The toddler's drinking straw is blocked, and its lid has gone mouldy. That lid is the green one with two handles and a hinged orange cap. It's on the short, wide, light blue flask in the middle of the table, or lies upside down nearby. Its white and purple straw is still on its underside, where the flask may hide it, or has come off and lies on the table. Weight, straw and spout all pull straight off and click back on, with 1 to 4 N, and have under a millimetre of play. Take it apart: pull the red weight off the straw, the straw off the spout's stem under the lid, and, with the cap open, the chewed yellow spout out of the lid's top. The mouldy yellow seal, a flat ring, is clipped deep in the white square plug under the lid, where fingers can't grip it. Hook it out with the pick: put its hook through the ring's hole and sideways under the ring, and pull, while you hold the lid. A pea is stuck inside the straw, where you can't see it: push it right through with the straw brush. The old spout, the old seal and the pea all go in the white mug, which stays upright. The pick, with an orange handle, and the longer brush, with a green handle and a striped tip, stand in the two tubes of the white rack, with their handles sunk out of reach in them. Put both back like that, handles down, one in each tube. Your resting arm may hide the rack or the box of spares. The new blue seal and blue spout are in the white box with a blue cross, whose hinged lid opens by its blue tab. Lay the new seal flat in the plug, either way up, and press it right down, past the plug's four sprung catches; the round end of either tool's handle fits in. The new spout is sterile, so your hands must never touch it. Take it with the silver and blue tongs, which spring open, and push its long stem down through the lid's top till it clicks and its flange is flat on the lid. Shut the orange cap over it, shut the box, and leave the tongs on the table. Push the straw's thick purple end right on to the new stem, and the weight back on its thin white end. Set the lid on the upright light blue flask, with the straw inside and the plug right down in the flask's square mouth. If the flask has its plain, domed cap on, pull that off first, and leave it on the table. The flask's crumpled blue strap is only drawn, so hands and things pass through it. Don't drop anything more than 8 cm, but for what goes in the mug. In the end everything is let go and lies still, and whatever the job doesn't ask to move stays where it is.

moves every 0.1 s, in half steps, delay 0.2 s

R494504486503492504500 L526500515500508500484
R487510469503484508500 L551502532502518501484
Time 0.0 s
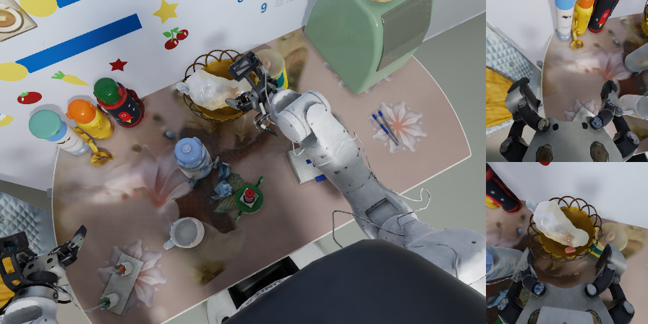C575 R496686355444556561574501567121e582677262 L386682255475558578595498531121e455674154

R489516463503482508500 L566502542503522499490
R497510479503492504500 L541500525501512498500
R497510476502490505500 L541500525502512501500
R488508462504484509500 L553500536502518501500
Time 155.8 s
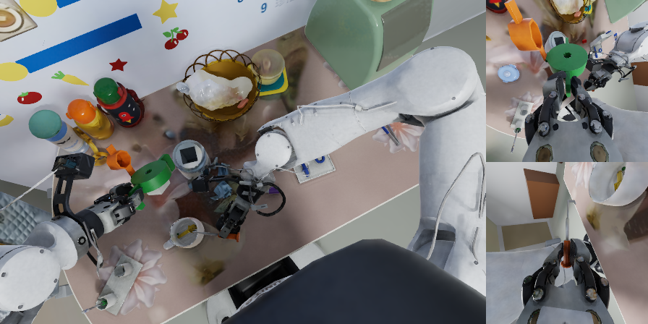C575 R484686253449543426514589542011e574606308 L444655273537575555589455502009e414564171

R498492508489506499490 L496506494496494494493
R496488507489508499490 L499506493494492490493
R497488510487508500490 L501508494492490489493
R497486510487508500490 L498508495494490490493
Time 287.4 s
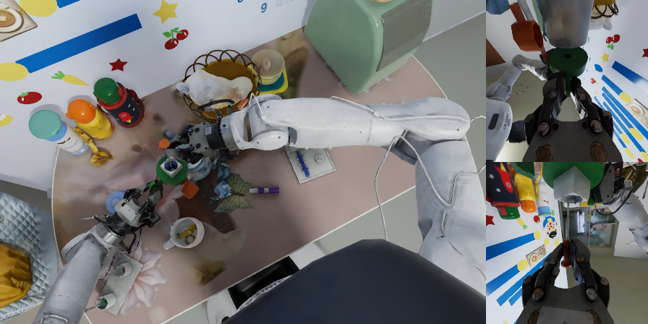C575 R452668301408537486512492401011e589637302 L443691287567493574426499567009e411641185

R501508498e500512496
Re500512496
hold
hold
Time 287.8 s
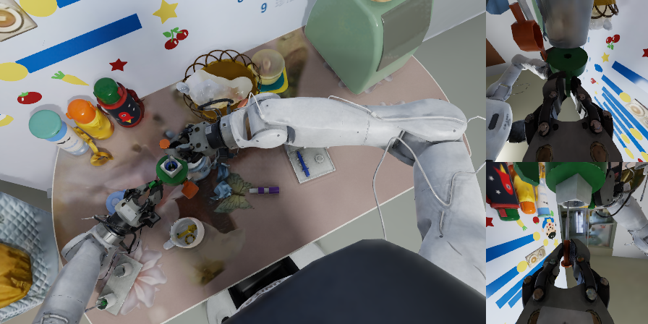C575 R452669301408537485513492401011e588638301 L443691287567493574426499567009e411641185

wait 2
R499504497
R497510496
R497514496
R499516497
R499516497
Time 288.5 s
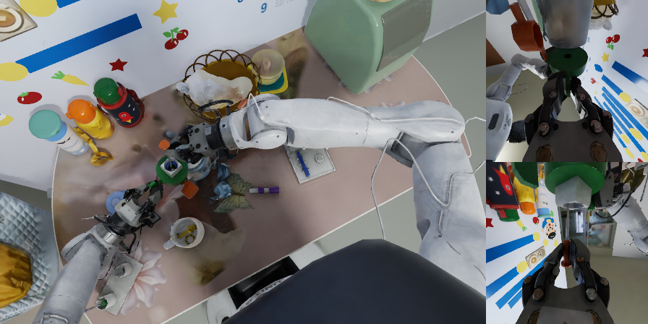C575 R451670301408537485513492401011e588639301 L443691287567493574426499567009e411641185

R499516497e498522490
R499516497e499524488
R499514497
R498514499
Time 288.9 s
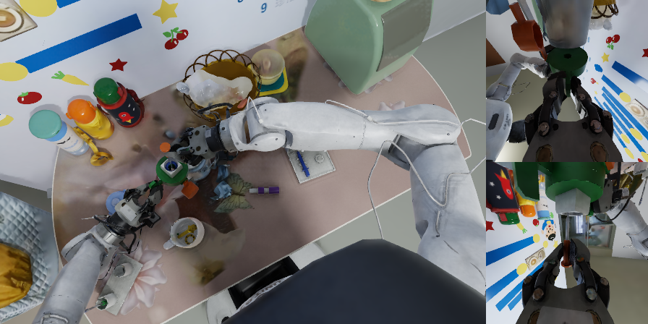C575 R451673300408537485513492401011e587641300 L443691287567493574426499567009e411641185

R498512499
R499508497
R501506498
hold
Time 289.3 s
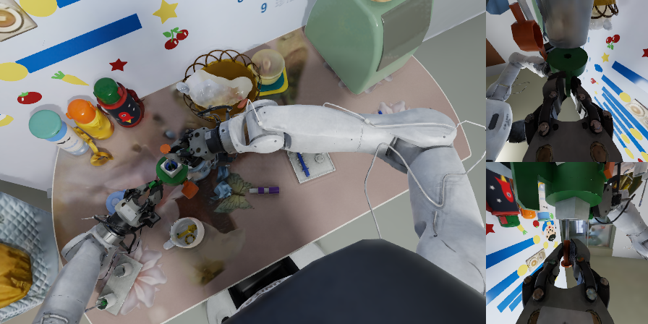C575 R451675300408537485513492401011e587643299 L443691287567493574426499567009e411641185

hold
R502502496
R501500494
R502500492
R504500493
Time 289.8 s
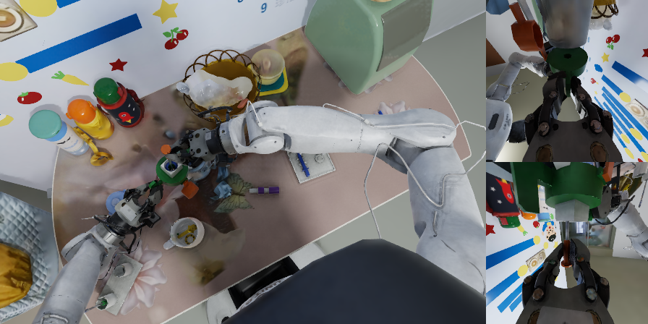C575 R451676300408537485513492401011e587644299 L443691287567493574426499567009e411641185

R504500496
hold
R502498501
R502496501e504510493
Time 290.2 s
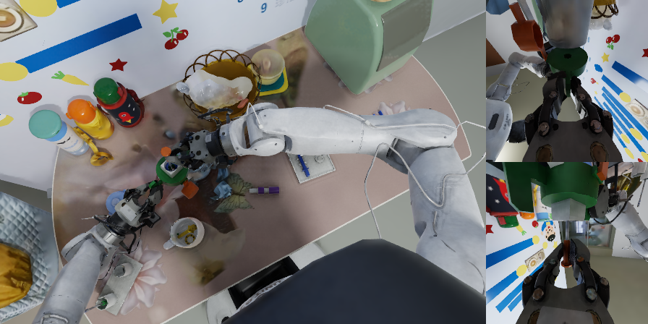C575 R451675299408537485513492401011e587644299 L443691287567493574426499567009e411641185

R502494501e504512493
R501492498
R499494497
R501496498
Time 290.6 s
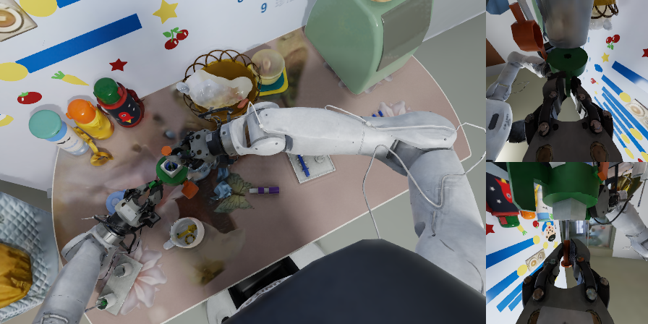C575 R451675299408537485513492401011e588645298 L443691287567493574426499567009e411641185

R500496500
R500496500
R500494500
R500494500
R500496500
R500496500
R500494500
R500494500
R500496500
R500496500
R500494500
R500494500
R500496500
R500496500
R500494500
R500494500
R500496500
R500496500
R500494500
R500494500
R500496500
R500496500
R500494500
R499492502
R499488502
R497490501
R497490501
R499490502
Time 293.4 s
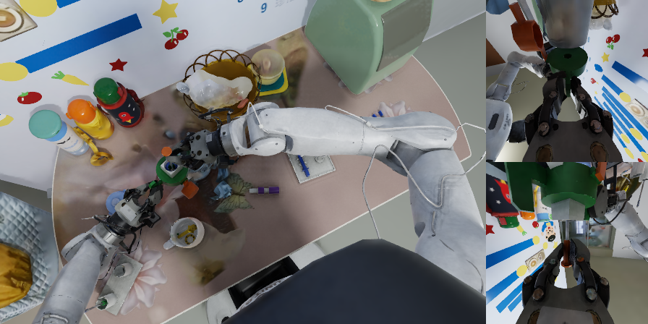C575 R451675299409538485513491401011e588645298 L443691287567493574426499567009e411641185

R497490501
R497490501
R499490502
R497490501
R497490501
R499490502
R497490501
R497490501
R499490502
R497490501
R497490501
R499490502
R497490501
R497490501
R499490502
R499490502
R497490501
R497490501
R499490502
R499490502
R497490501
R497490501
R497488501
R497484501
R497482501
R497480501
R497482501
R497484501
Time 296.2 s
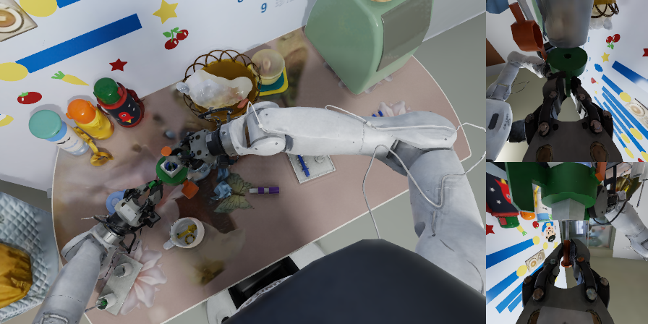C575 R451675299409538485513491401011e588645298 L443691287567493574426499567009e411641185

R497484501
R497484501
R497486501
hold
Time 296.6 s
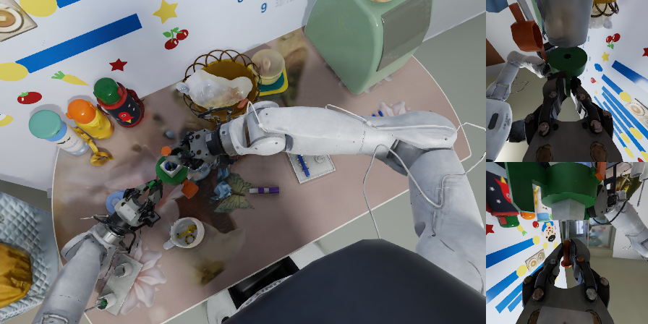C575 R451673299409538485513491401011e588645298 L443691287567493574426499567009e411641185

R503506499
R503506499
R502506501
R502506501
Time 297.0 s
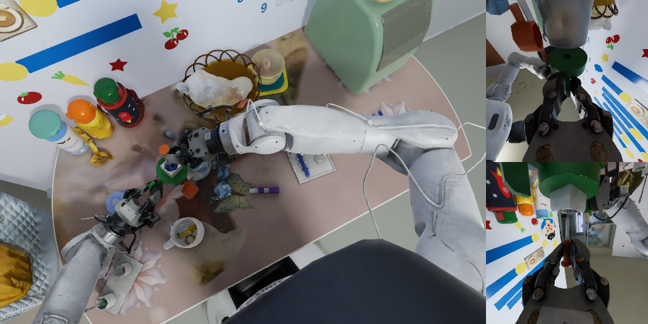C575 R451672299408536485513492401011e588644298 L443691287567493574426499567009e411641185

R502506501
R502506501
R502506501
R501504498
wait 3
R501502503
R504500506
R503498508
R502494510
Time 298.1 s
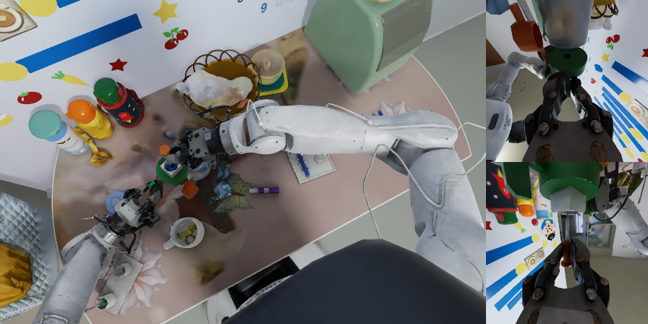C575 R451672299408537485513492401011e588644298 L443691287567493574426499567009e411641185

R499492511
R499490511
R499488511e498510495
R498486508e498510495
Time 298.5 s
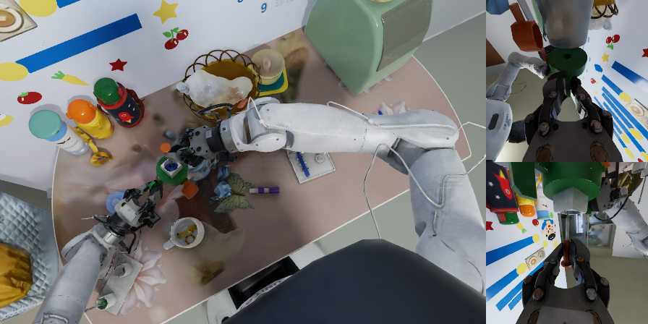C575 R451672300409537484513492401011e588644298 L443691287567493574426499567009e411641185

R497486505
R501484503
R501480503
R501476503
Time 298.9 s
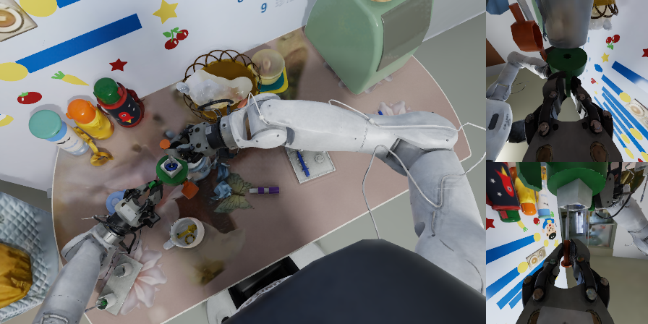C575 R452670301409537485513492401011e588645298 L443691287567493574426499567009e411641185

R499484502
R498490504
R499494502
R499494502
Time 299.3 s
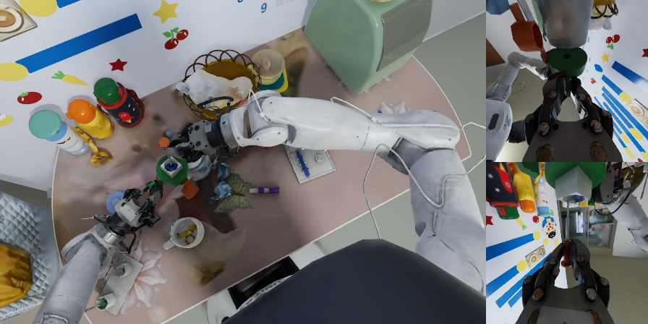C575 R452667301409537485513492401011e588644298 L443691287567493574426499567009e411641185

R499496502
R499496502
R499496502
R499496502
R499496502
R499496502
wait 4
R501498494
R502496487
R501498485
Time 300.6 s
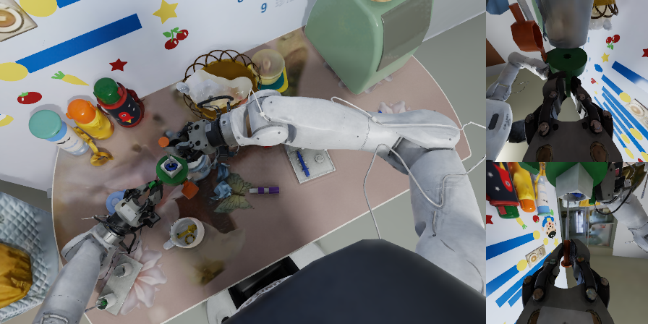C575 R452667302408537485513492401011e588644298 L443691287567493574426499567009e411641185

R503502486
R503506490
R501508494e500516491
R502510496e498518490
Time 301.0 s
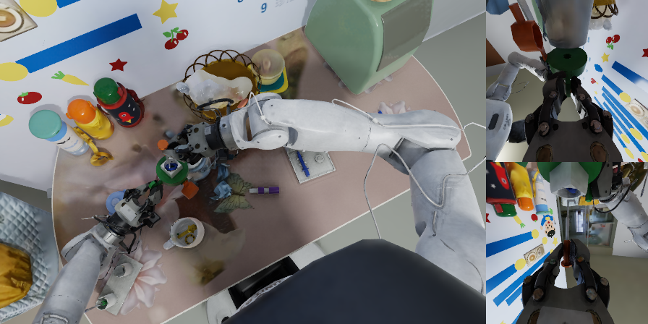C575 R452666299408537485513492401011e589644298 L443691287567493574426499567009e411641185

R500510496
R500512496
R497512496
R499514497
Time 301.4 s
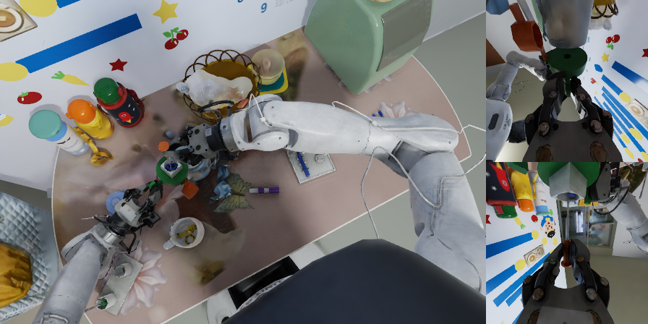C575 R452667299408537485513492401011e589646297 L443691287567493574426499567009e411641185

R500514496
R500512496
R500508496
R500506496
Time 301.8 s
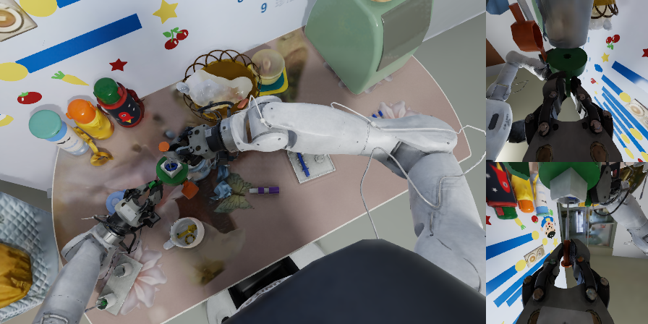C575 R452668299408537485513492401011e588647297 L443691287567493574426499567009e411641185

R500506496
R500506496
R500506496
R499504497
R501504498
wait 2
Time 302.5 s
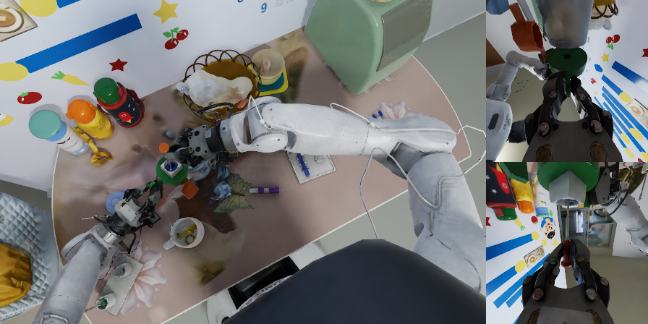C575 R452669299408537485513492401011e588647297 L443691287567493574426499567009e411641185

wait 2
R500504500
R500508500
R500508500
R498508499
R498508499
R499508497
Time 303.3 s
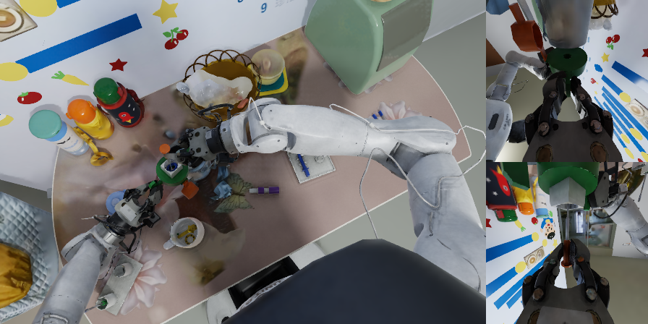C575 R452670299408537485513492401011e588647297 L443691287567493574426499567009e411641185

R499508497
R499506497
R499506497
R501504498
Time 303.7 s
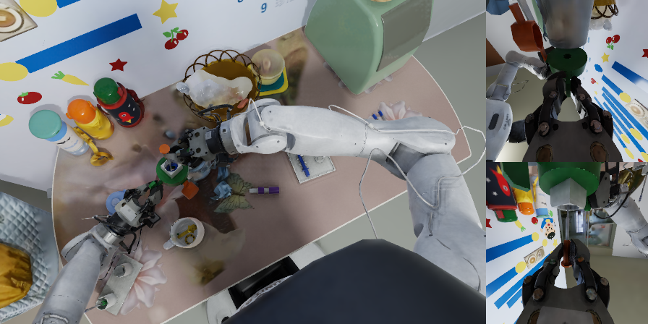C575 R451670299408536485513492401011e588648296 L443691287567493574426499567009e411641185

R502504496
R502504496
R501504498
R501506498
R501504498
R501504498
R501504498
R501504498
R501504498
R501504498
R501502503
R500498504
R500498509
R499500511
R497502510
R497502505
R497498505
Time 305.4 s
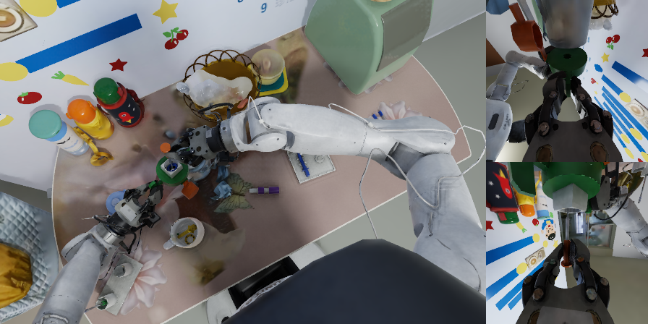C575 R452672300409538485513491401011e588647297 L443691287567493574426499567009e411641185

R498494504
R496494503
R497492501
R497492501
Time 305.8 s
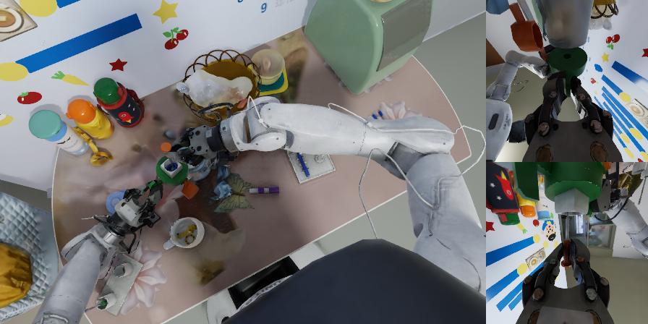C575 R452672300409538484513492401011e588648297 L443691287567493574426499567009e411641185

R497492501
R498494504
R498494504
R499494502
R499494502
R499494502
R499494502
R498494504
R498496504
R499496502
R499498502
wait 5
R498502499
R499508497
R498512495
R498516495
R497516496
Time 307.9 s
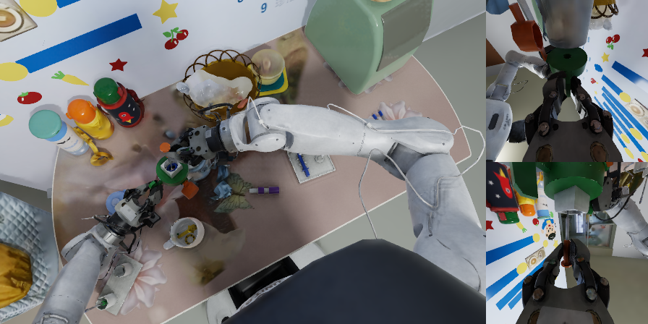C575 R451672300408537485513492401011e588648296 L443691287567493574426499567009e411641185

R496514498
R496510500
R495508502
R497506501
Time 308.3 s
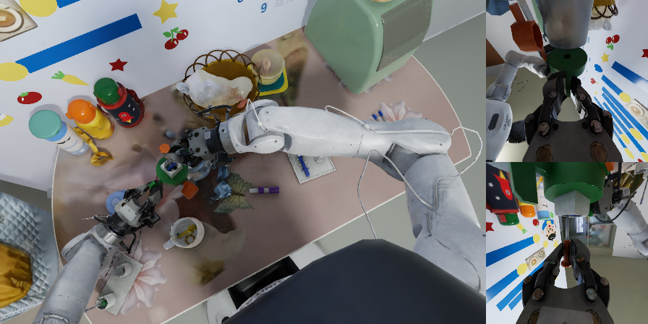C575 R450674300408536485513492401011e587649296 L443691287567493574426499567009e411641185

R500504500
R502502501
R502500501
R501498503
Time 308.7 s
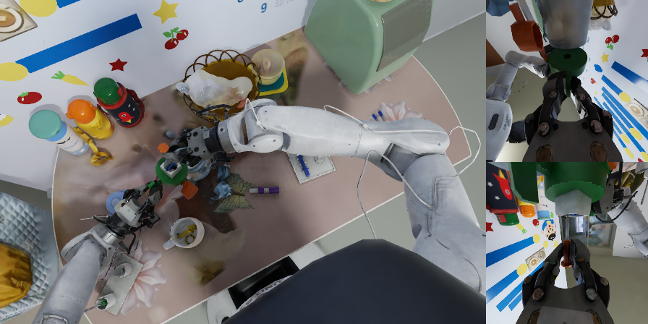C575 R450674300408536485513492401011e586649296 L443691287567493574426499567009e411641184

R499496502
R499496502
hold
hold
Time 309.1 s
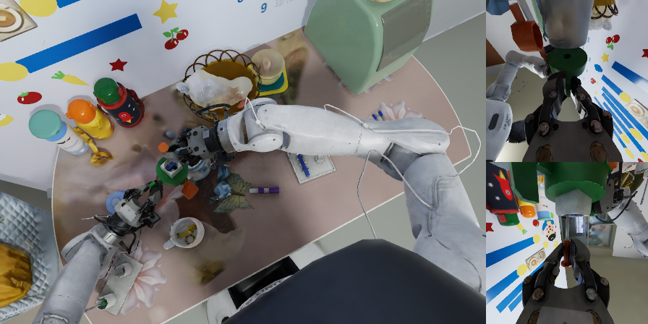C575 R450673300408537485513492401011e586648296 L443691287567493574426499567009e411641185

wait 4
R503496499
R505494498
R504490500
R504490502
R504486502
R504486500
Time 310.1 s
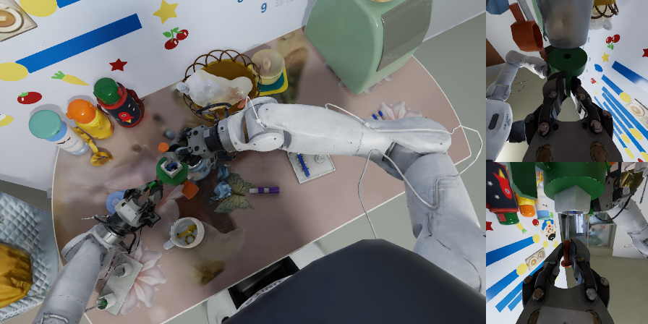C575 R450672300408537484513491401011e587648297 L443691287567493574426499567009e411641185

R504484502
R505484503
R505482503
R505482503e504506496
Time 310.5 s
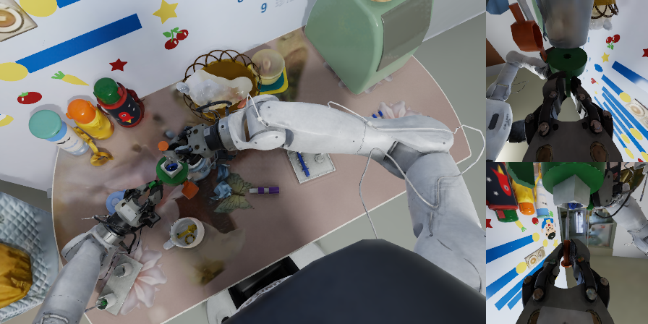C575 R451669300408537484513491401011e587647297 L443691287567493574426499567009e411641185

R504480502e503508495
R503480499
R504480497
R504480500
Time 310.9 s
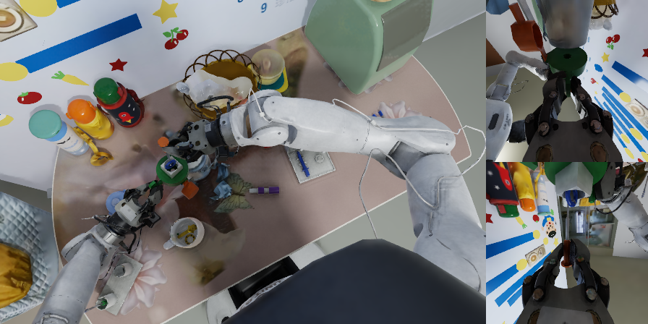C575 R452666301408537485513492401011e588647297 L443691287567493574426499567009e411641185

R503486504
R502494501
hold
hold
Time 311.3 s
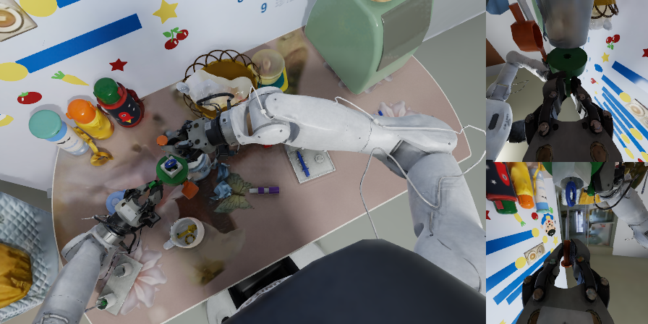C575 R452663301408537485513492401011e588647297 L443691287567493574426499567009e411641185

hold
hold
hold
hold
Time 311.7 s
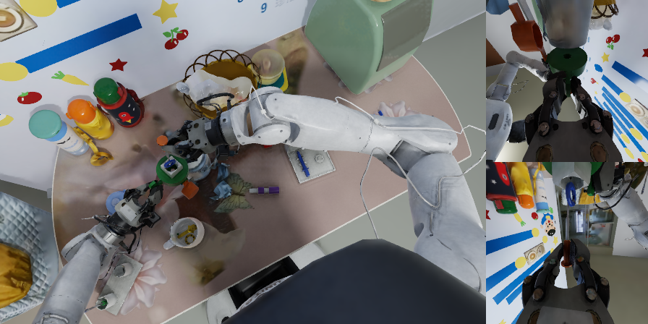C575 R452663301408537485513492401011e588646297 L443691287567493574426499567009e411641185

hold
hold
hold
hold
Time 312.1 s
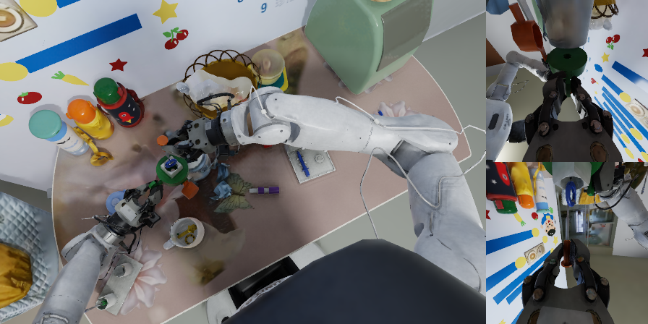C575 R452663301408537485513492401011e588646297 L443691287567493574426499567009e411641185

hold
hold
hold
hold
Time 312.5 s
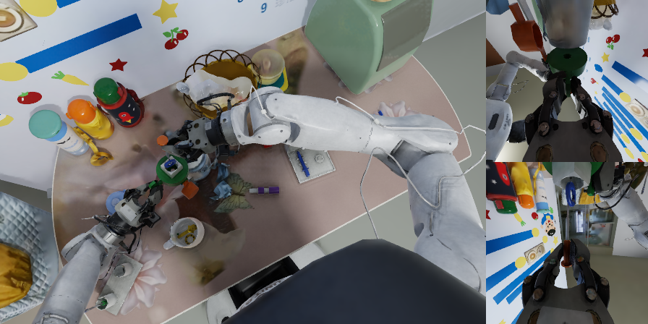C575 R452662301408537485513492401011e588646297 L443691287567493574426499567009e411641185

hold
hold
hold
hold
hold
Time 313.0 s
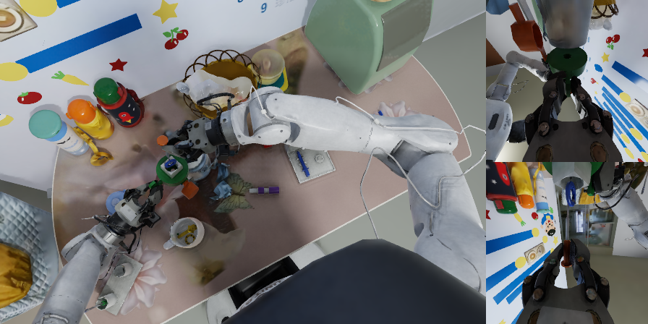C575 R452662301408537485513492401011e588646297 L443691287567493574426499567009e411641185

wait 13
R504486496
R509474491
R524482479504500497490
R538498470504500496490
R548514459504500493490
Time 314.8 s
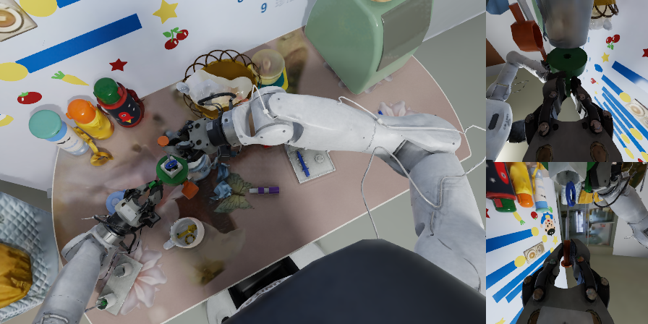C575 R454660299409538485513492401011e590646297 L443691287567493574426499567009e411641185

R552522455503502490490e548502480
R554524451503502490490e549502478
R554522451502500492490
R553526453504500493490
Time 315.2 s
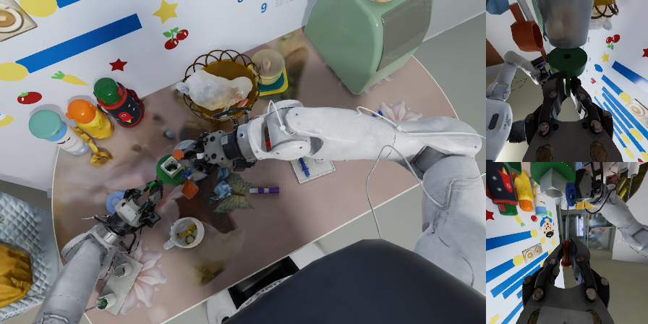C575 R463662292410543487511494401011e599644295 L443691287567493574426499567009e411641185

R552526455504502493490
R545538456503502490490
R540548462503500490490
R530562468501500489490
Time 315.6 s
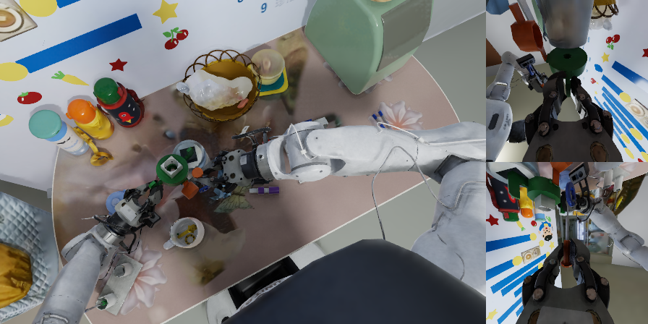C575 R474667283413548490509496400011e608642291 L443691287567493574426499567009e411641185

R522572475502502487490
R511548483502502492490
R509548482502500492490
R511560483503500490490
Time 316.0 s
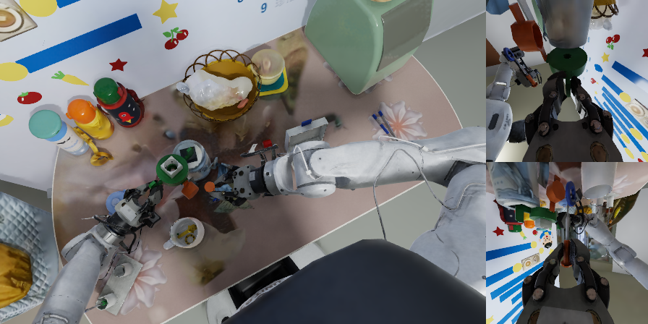C575 R479678279416554493507498400011e612642289 L443691287567493574426499567009e411641185

R511554483500502491490
R509550487502502492490
R509552487502500492490
R509550487499500493490
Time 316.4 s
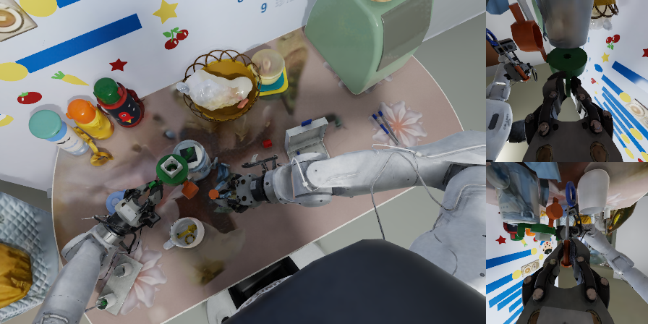C575 R481688276419559495506499400011e611645287 L443691287567493574426499567009e411641185

R505540491
R502534492501500498490
R503530495
R503522495
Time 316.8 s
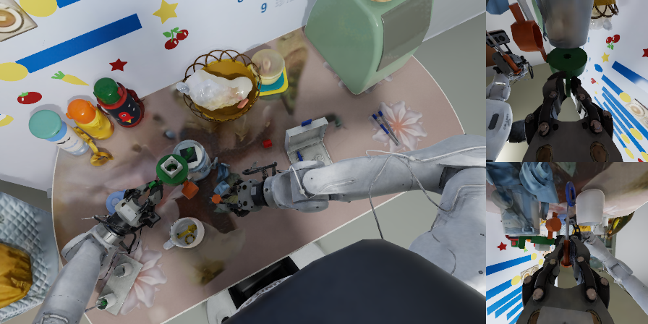C575 R482696275421561496505500400011e611647286 L443691287567493574426499567009e411641185

R502520496
R500518496
R499518497
R499518497
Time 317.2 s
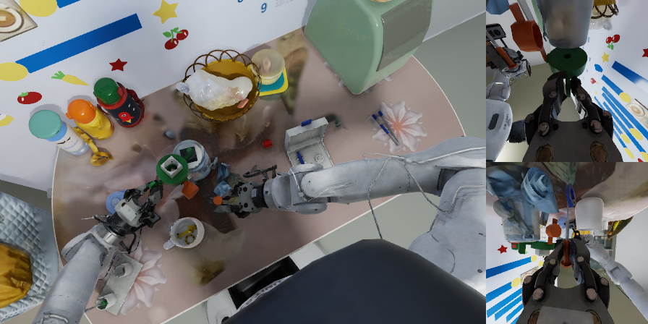C575 R483700275421562496505500400011e611648286 L443691287567493574426499567009e411641185

R499518497
R500514496
R500506496
R500502496e495496506
